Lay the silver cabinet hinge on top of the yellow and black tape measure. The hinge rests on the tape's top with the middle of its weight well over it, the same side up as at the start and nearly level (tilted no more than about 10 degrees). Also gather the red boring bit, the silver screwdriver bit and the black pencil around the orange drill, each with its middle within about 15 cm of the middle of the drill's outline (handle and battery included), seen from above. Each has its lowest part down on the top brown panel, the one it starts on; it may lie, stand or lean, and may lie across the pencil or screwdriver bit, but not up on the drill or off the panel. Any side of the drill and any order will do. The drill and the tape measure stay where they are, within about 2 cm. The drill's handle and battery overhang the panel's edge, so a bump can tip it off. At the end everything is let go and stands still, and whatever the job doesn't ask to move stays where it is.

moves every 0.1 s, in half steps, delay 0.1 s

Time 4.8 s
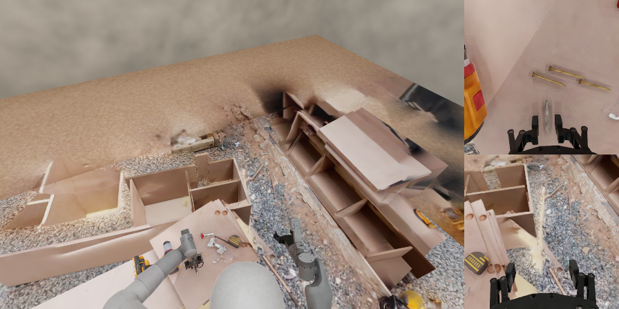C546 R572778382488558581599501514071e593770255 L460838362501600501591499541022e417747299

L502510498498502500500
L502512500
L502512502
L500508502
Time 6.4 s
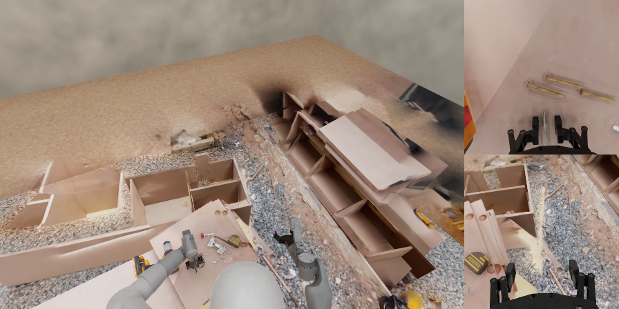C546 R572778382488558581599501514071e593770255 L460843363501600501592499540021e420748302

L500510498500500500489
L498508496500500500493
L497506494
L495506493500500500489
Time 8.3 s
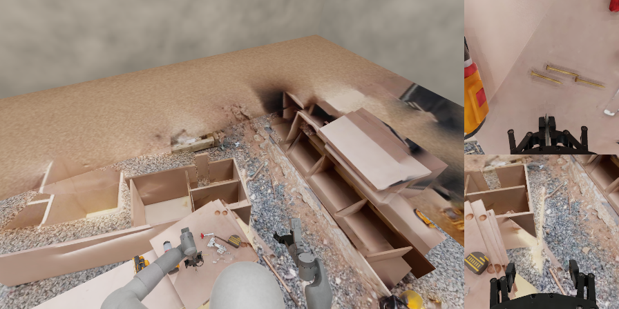C546 R572778382488558581599501514071e593770255 L460835363501600501592499540005e416745300

L502498502
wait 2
L497500512500516500496
L494502523500532500496
L491504529500538502496
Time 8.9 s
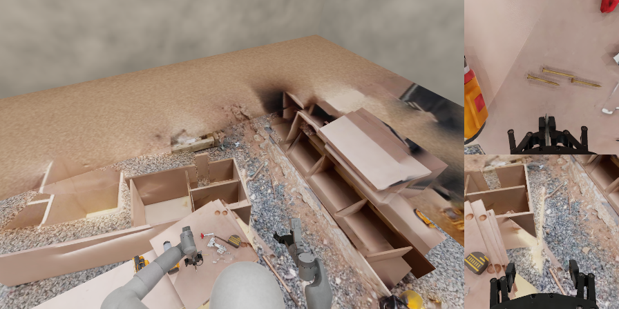C546 R572778382488558581599501514071e593770255 L460834364502600501595498532005e416744302

L491506527500538502496
L491504525500536502496
L489504525498536502496
L491506527498538502496
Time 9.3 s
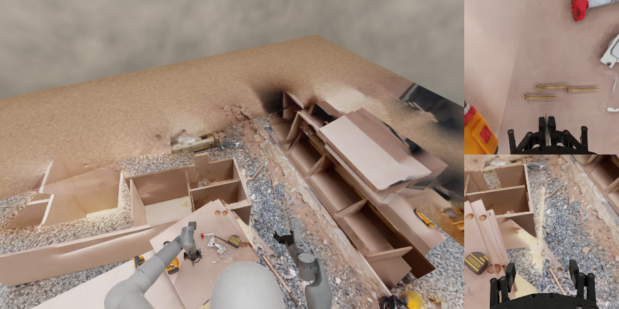C546 R572778382488558581599501514071e593770255 L458835370501600501600499505005e419742306

L491506527500538502496
L491504525500536500496e511470533
L490504523498536500496e510460539
L483502526500538504496
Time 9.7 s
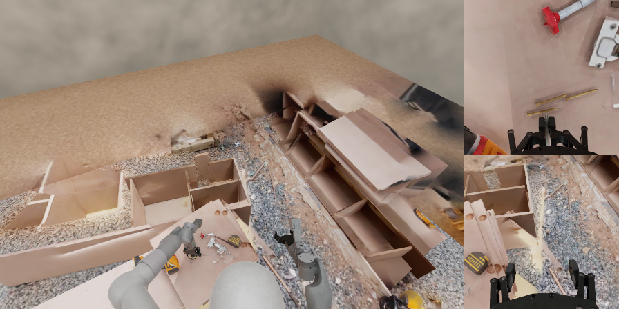C546 R572778382488558581599501514071e593770255 L456836376502600501597498477005e422738312

L487504527500538504496
L487506525500538502496
L485504527500536502496
L483506526500536504496e532460540
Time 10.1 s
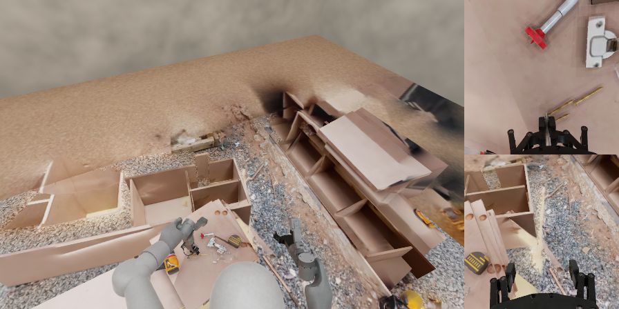C546 R572778382488558581599501514071e593770255 L454837381502600500587498451005e425731319

L483506528500538504496e536468536
L477506528501540506496
L479510524502538504496
L478516514500538502496
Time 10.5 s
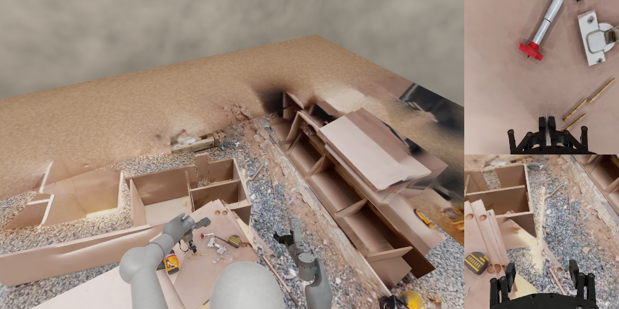C546 R572778382488558581599501514071e593770255 L451839386501600500570499428005e431726325

L477518508500536502496
L469520493500522504496
L468518483500510502496
L466518478
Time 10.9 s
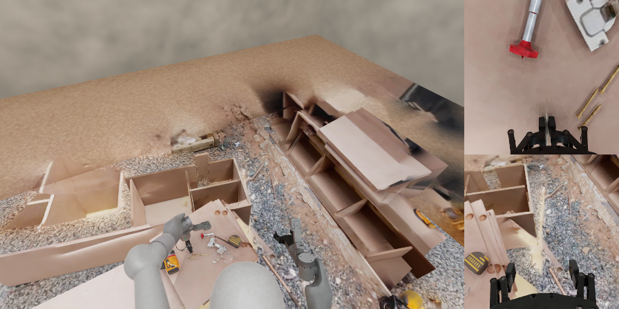C546 R572778382488558581599501514071e593770255 L447842387500600500553500415005e434726326

L474514483500504502496
L479510486
L481506488
L481504488
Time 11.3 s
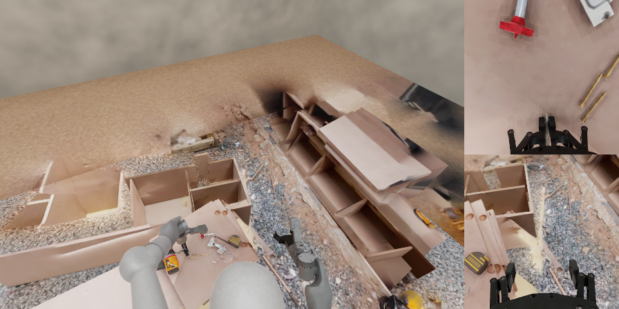C546 R572778382488558581599501514071e593770255 L443844384500600500552500414005e431727325

L485504490
L487502493
L487502493
L487502493
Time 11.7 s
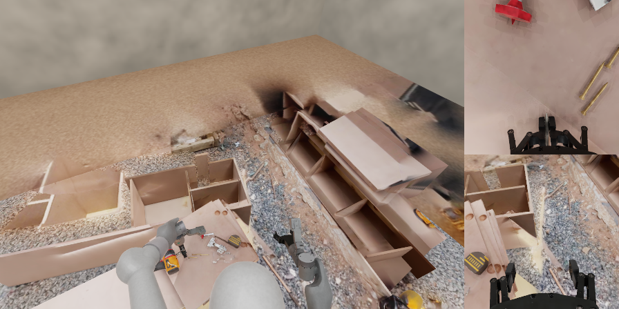C546 R572778382488558581599501514071e593770255 L440844383500600500552500414005e429726324

L488502497
L492502499
L494502499
L496500498500500502514
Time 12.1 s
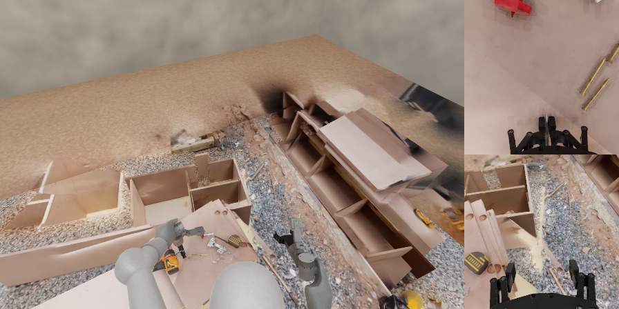C546 R572778382488558581599501514071e593770255 L439844382500600500552500414005e428726323

L496500498500500502513
L496500500500500500509
hold
hold
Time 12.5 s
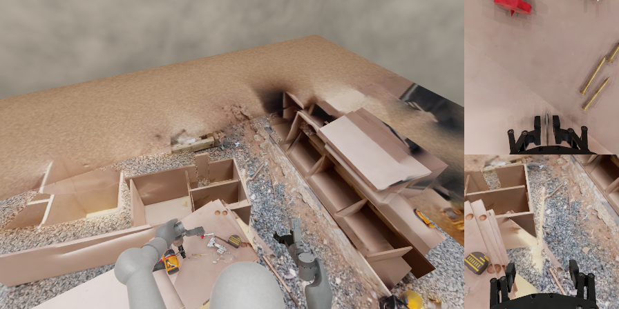C546 R572778382488558581599501514071e593770255 L439844382500600500551500414016e428726323

hold
hold
L508474503
L515446508
L517448514502486498500
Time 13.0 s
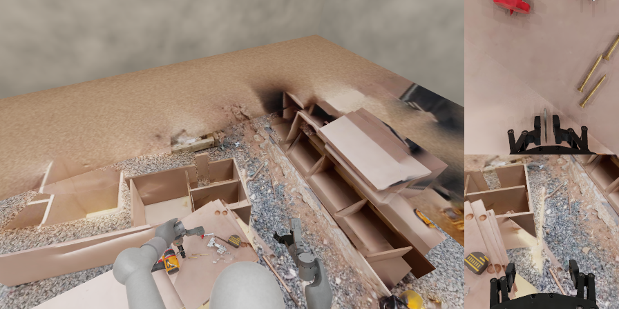C546 R572778382488558581599501514071e593770255 L439841382500600499552500414016e426724323

L513466511504470496500
L513476509505464494500
L515478510505464494500
L517482510506466497500
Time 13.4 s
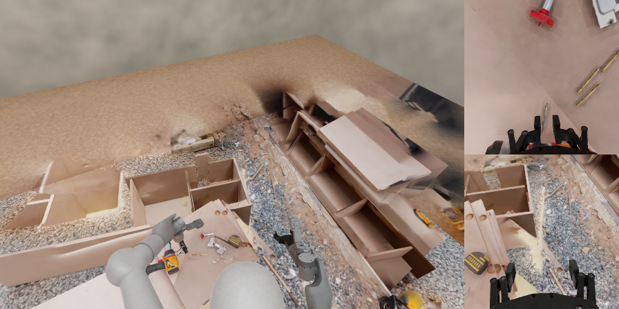C546 R572778382488558581599501514071e593770255 L441834384501600502569501427016e422721322

L517484510507466495500
L519486510505464494527
L517486512505462494527
L521488512505464494518
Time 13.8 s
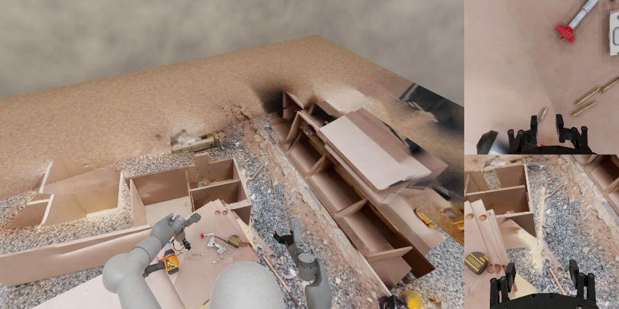C546 R572778382488558581599501514071e593770255 L444831387502600507585502448033e419724319

L517488510505464494500
L519488510505464494500
L517488512505464494500
L519488512505466494500
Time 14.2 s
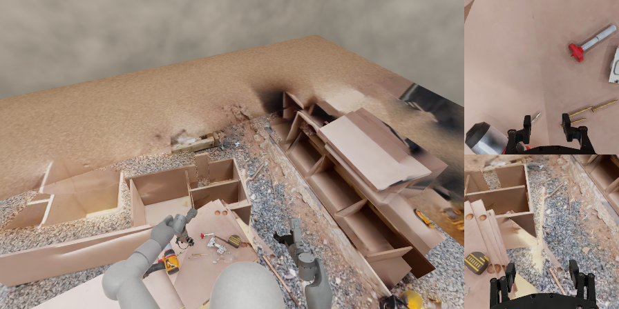C546 R572778382488558581599501514071e593770255 L447828389503599511596501473043e419729316

L519488514505466494500
L521490514505464494500
L523490514507464495500e504504500
L525488513507466495500e504504502
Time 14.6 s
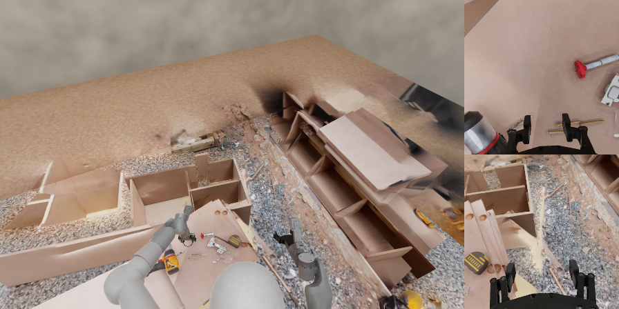C546 R572778382488558581599501514071e593770255 L450826392502599516600498500043e419732314

L517488514504466496500
L519488514504464496500
L523490514504464496500
L525490515505466494500
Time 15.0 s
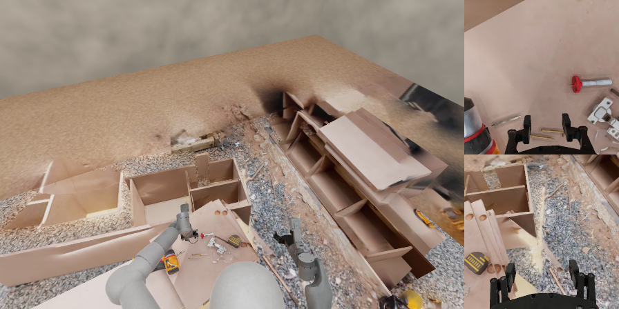C546 R572778382488558581599501514071e593770255 L452823395499598520596495527043e420734314

L523488514507466495500
L523488512507464495500e519528496
L525490513505464494500e523532496
L527494511505464492500
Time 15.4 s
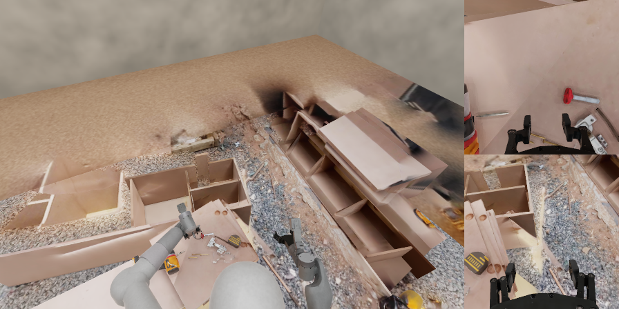C546 R572778382488558581599501514071e593770255 L455821398496597523585491551043e423737314

L523492512505464494500
L523492512505466494500
L525492515505466494500
L521494514505464494500
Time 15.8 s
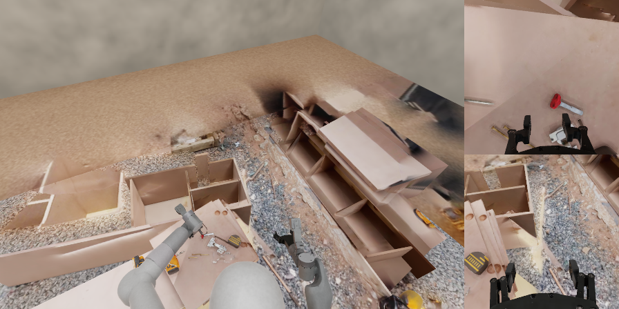C546 R572778382488558581599501514071e593770255 L459819401492596526569486571043e428741315

L523494514505464494500
L523496512503464494500e539520508
L523498514505464494500e541518508
L523506510505464494500
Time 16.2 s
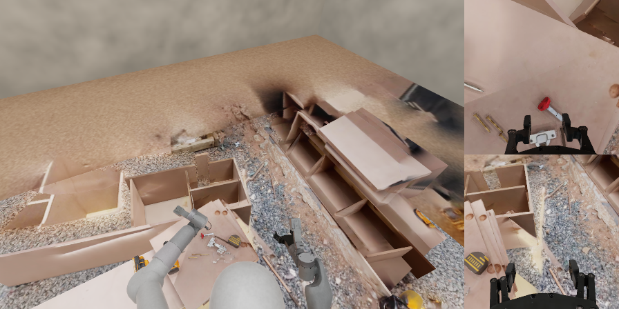C546 R572778382488558581599501514071e593770255 L462818404488596527547482587043e434743317

L519510510504464496500
L515518506503464494500
L510522503503464494500
L504524500505464494500
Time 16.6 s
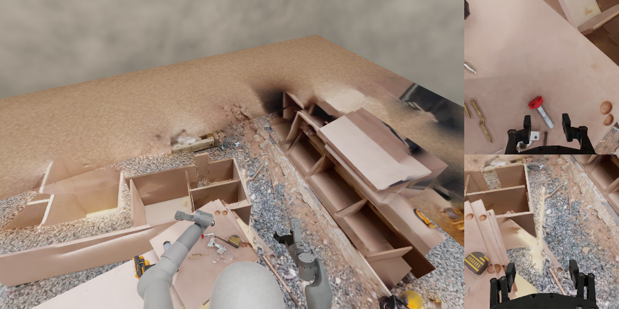C546 R572778382488558581599501514071e593770255 L464821406484595526521478595043e441745319

L506522499505464494500
L504524496505464494500
L506524499505464494500
L504526496502476496500
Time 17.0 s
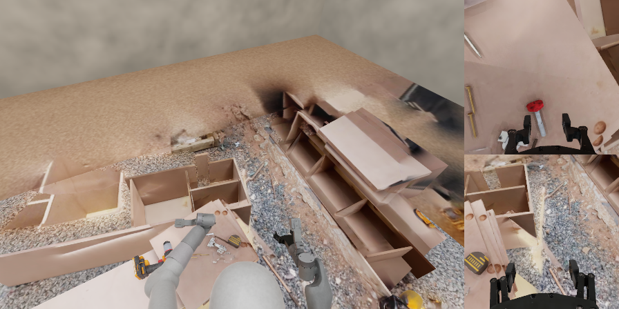C546 R572778382488558581599501514071e593770255 L464825406480595525494473596043e447747319

L506522499500490498500
L504520498500494498500
L506516499
L506514497500496498500
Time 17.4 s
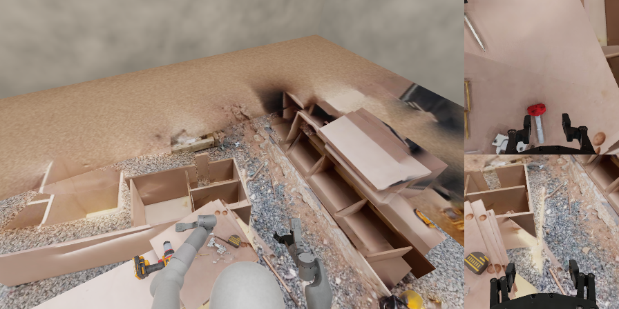C546 R572778382488558581599501514071e593770255 L464829406478594525486472595043e451748319

L506512499500496498500
L506512499498496498500
L504512498498496500500
L506506501
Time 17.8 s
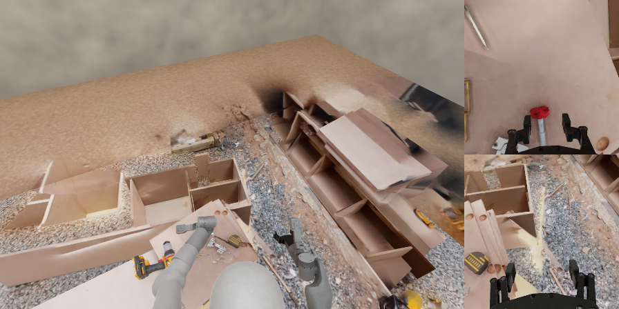C546 R572778382488558581599501514071e593770255 L464832405478595524483473595043e453749319

L506502501
hold
hold
L504498500
L504498500
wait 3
L502504500500498498500
L502510500
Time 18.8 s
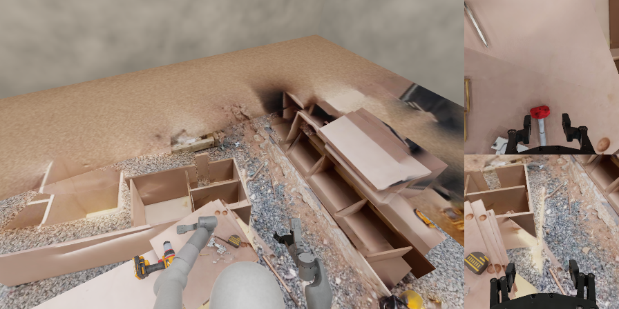C546 R572778382488558581599501514071e593770255 L465833406478595523483473595043e454749319

L500514500
L500514500500498500500
L500512500
L500512500500498500500
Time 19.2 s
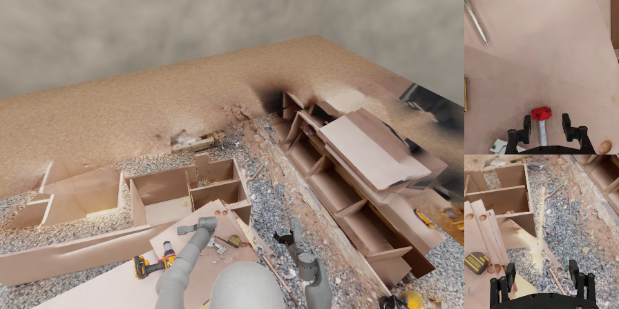C546 R572778382488558581599501514071e593770255 L465835406478595523481472594043e456749320

L500512500
L502512500500498500500
L500512500
L500512500
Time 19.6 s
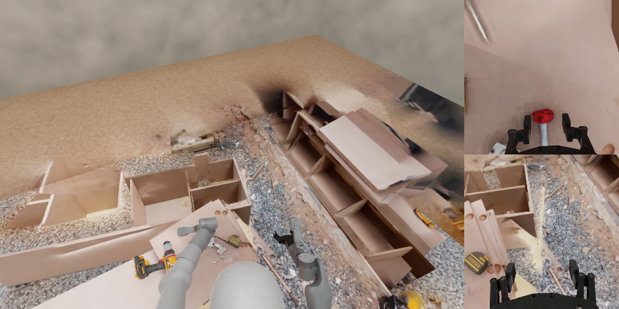C546 R572778382488558581599501514071e593770255 L465837406478595523480472594043e458748320

L498512500
L500510500
L500510500
L500510500
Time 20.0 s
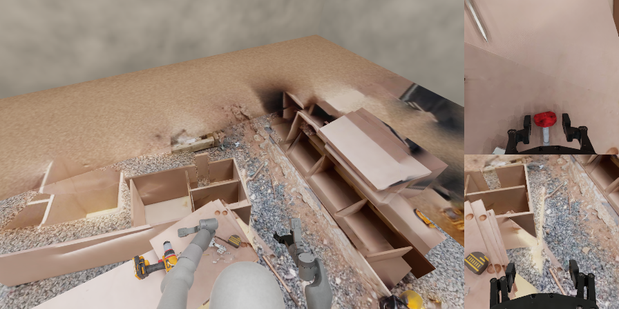C546 R572778382488558581599501514071e593770255 L465839406478595523480472594043e460748320

L500510500
L500510500
L500510500
L500500500
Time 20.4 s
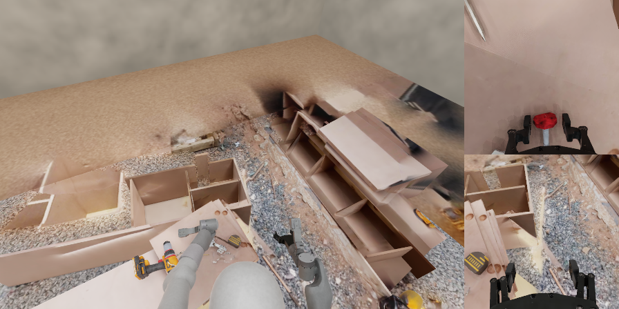C546 R572778382488558581599501514071e593770255 L466841406478595524480472594043e462747321

L500500500
hold
hold
L500506500502500500478
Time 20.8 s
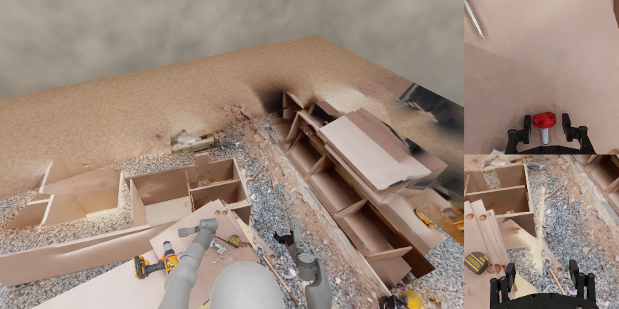C546 R572778382488558581599501514071e593770255 L466841406478595523479472594043e463747322

L500510500502500500478
L500510496500500500486
L500506498
L498504500500500500478
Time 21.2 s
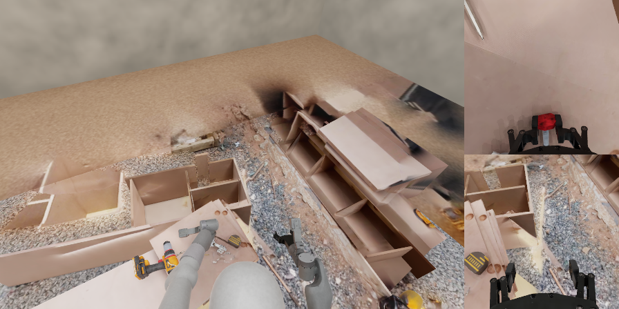C546 R572778382488558581599501514071e593770255 L466842407477594524480471594022e463747321

L498504498500500500478
L500502498500500500483
L498502498498500500483
L496502498498500500483
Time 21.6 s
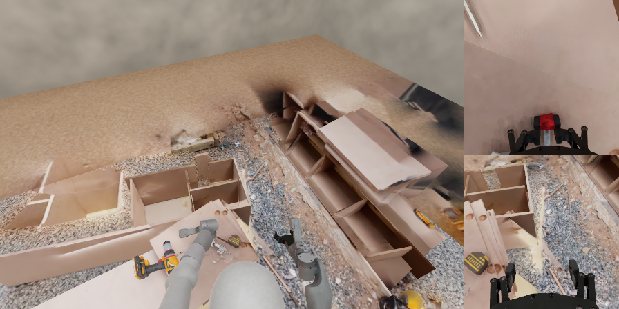C546 R572778382488558581599501514071e593770255 L466842407478594524480471594018e463747321

L498486498
L500472498
L495452506
L498442504
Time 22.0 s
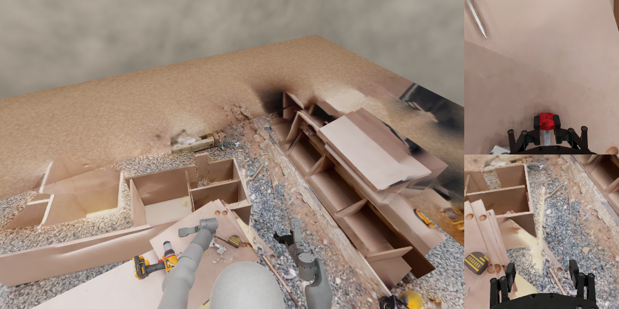C546 R572778382488558581599501514071e593770255 L466838406478595523479473594017e460748321

L497462506e481508492
L498488504e499506494
L506502499
L506498503
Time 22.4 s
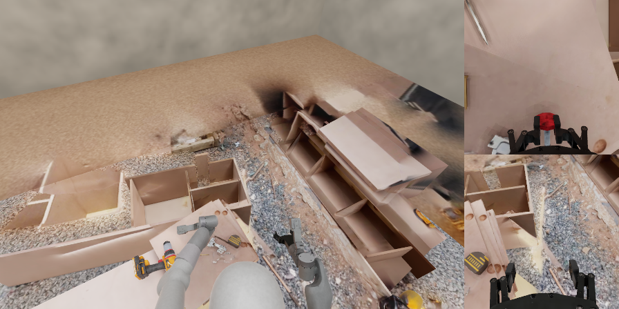C546 R572778382488558581599501514071e593770255 L465833406477595523479472594017e456749319

L504498502
L502496504
L502498502
hold
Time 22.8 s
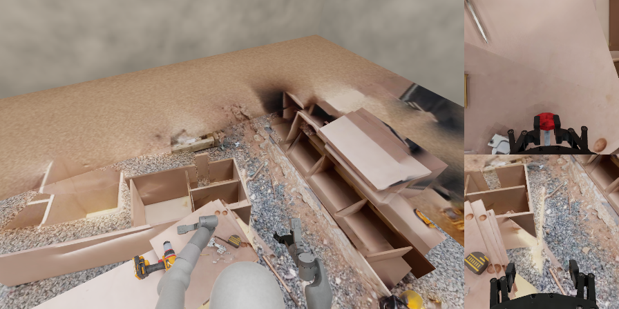C546 R572778382488558581599501514071e593770255 L466832406478595524480472594017e456749319

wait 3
L496500500500516502490
L490502499500532504490
L478506496497536508490
L478506496497536508490
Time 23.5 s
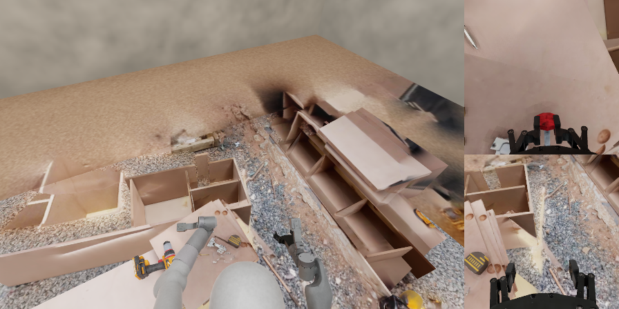C546 R572778382488558581599501514071e593770255 L465832407480594526494472596017e452750318

L482502498497536506490
L480504496497536506490
L480504498497536506490
L480504498499536506490
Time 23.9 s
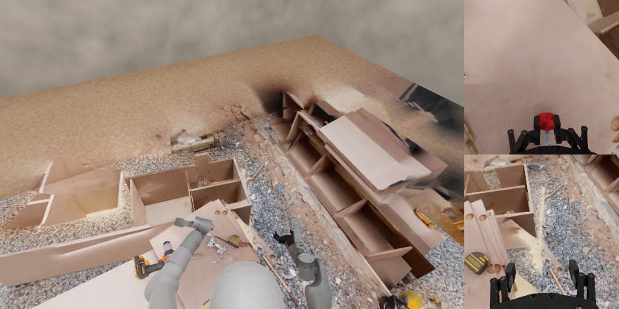C546 R572778382488558581599501514071e593770255 L463833406485594529521474594017e445750316

L482504498499534508490
L482506496497536508490
L484504498497536506490
L478500500499536506490
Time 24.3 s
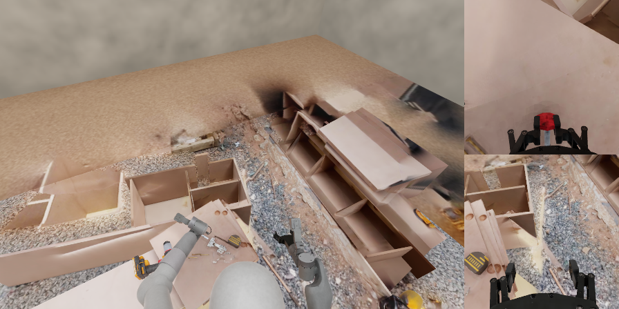C546 R572778382488558581599501514071e593770255 L460834406489594531547477585017e440749315

L480500500499536506490
L480502498497536506490
L482502498497536508490
L480502500499536508490
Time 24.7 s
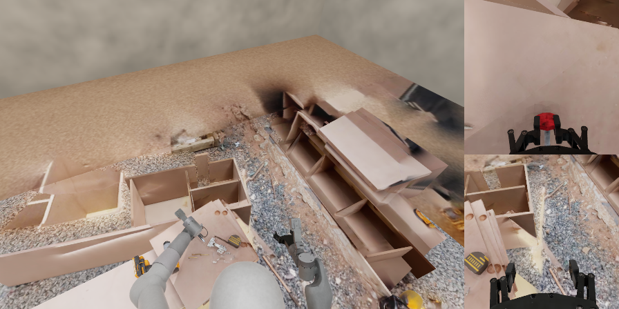C546 R572778382488558581599501514071e593770255 L458834406495595532569480570017e434747314

L478504498499534506490
L476504497497534506490
L478504498497536508490
L478502500499536508490
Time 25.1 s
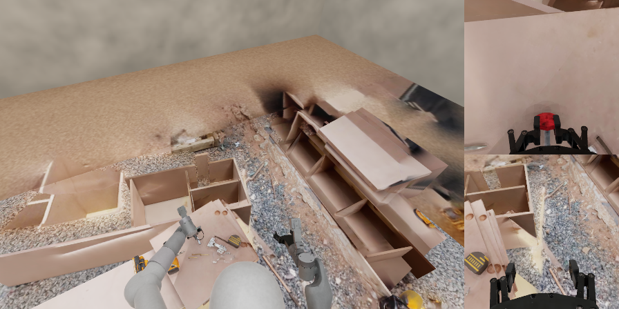C546 R572778382488558581599501514071e593770255 L456835405501595532586483549017e431745314

L478504498497536506490
L478504498497534506490
L478502498497534508490
L478504496497536508490
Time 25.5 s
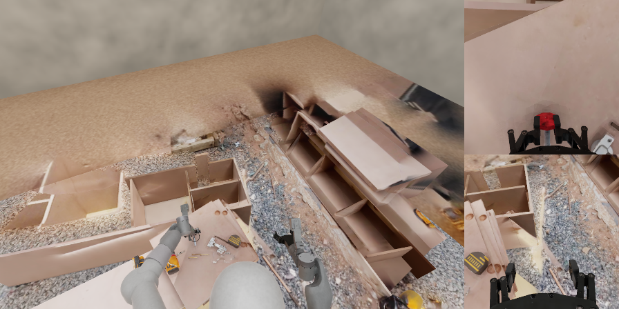C546 R572778382488558581599501514071e593770255 L453836405506595529596487524017e429741316

L478504498497534506490e499490506
L478506498497534508490e501490508
L486506497497534506490
L486504497497536506490
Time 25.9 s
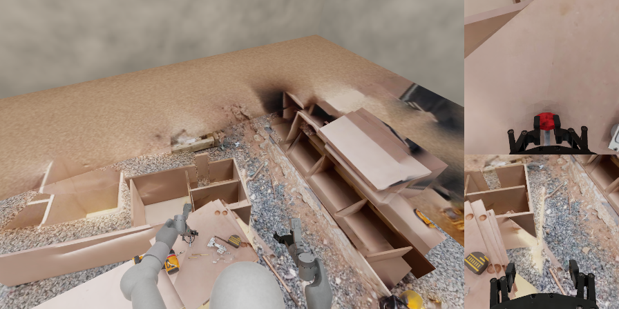C546 R572778382488558581599501514071e593770255 L450837404509596526600491497017e429738318

L482504496497536506490
L482506496499536506490
L484506498499536508490
L484508496497536508490
